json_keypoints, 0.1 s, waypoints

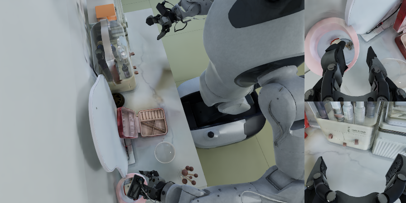R 248 -345 188, 93 24 -28, 25 -97 -2, 121. L 464 354 188, 61 -41 -68, -55 -83 0, 37. Camera 401 309 961, -8 -32 -94, -97 24 0
{"right": {"points": [136.3, -374.2, 221.3, 230.5, -276.9, 189.6, 265.3, -413.1, 186.7]}, "left": {"points": [390.1, 403.3, 268.9, 448.1, 330.8, 187.8, 479.5, 378.2, 187.7]}}

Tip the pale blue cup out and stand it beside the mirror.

{"left": {"points": [400.5, 401.4, 267.7, 457.5, 329.0, 185.9, 488.7, 375.2, 185.7]}}
